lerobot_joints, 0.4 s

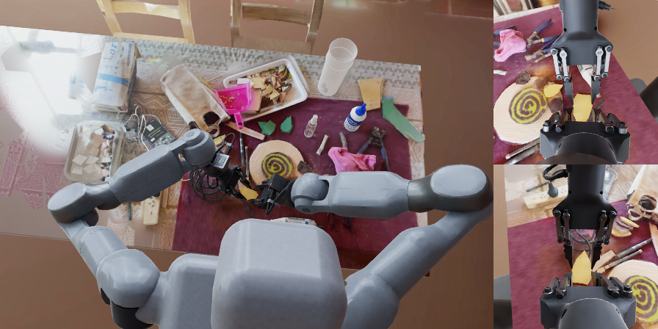R joints 41 47 -105 124 85 -24 9, 330 -2 123, 13 48 -87, 96 -27 0, 38. L joints 15 -46 35 -105 -6 27 69, 336 17 119, -18 -54 -82, -95 33 0, 38. Camera 21 7 1380, 31 2 -95, 10 -99 2
{"right_j1.pos": 40.8, "right_j2.pos": 47.0, "right_j3.pos": -105.3, "right_j4.pos": 124.4, "right_j5.pos": 85.2, "right_j6.pos": -24.4, "right_j7.pos": 8.6, "right_grip.pos": 42, "left_j1.pos": 15.0, "left_j2.pos": -45.6, "left_j3.pos": 35.2, "left_j4.pos": -104.6, "left_j5.pos": -5.5, "left_j6.pos": 26.8, "left_j7.pos": 68.5, "left_grip.pos": 42}

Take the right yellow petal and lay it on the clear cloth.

{"right_j1.pos": 40.8, "right_j2.pos": 47.0, "right_j3.pos": -105.3, "right_j4.pos": 124.4, "right_j5.pos": 85.2, "right_j6.pos": -24.5, "right_j7.pos": 8.6, "right_grip.pos": 62, "left_j1.pos": 15.0, "left_j2.pos": -45.6, "left_j3.pos": 35.2, "left_j4.pos": -104.6, "left_j5.pos": -5.5, "left_j6.pos": 26.8, "left_j7.pos": 68.5, "left_grip.pos": 0}
